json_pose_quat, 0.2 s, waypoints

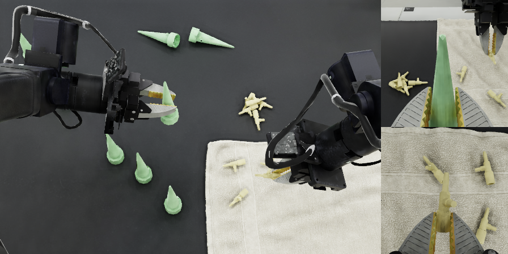R 235 -144 87, -1 53 -85, 100 3 1, 8. L 332 34 166, -3 -97 -25, -100 3 1, 17. Camera -15 1 716, 48 0 -88, -4 -100 -2
{"right": {"position": [0.235, -0.144, 0.087], "rotation": [0.196, -0.670, -0.689, -0.196], "gripper": 0.008}, "left": {"position": [0.332, 0.034, 0.166], "rotation": [0.442, 0.555, -0.564, 0.423], "gripper": 0.017}}

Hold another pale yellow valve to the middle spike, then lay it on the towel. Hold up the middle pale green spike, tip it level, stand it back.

{"right": {"position": [0.215, -0.164, 0.057], "rotation": [0.177, -0.661, -0.701, -0.202], "gripper": 0.000}, "left": {"rotation": [0.443, 0.554, -0.564, 0.423], "gripper": 0.000}}
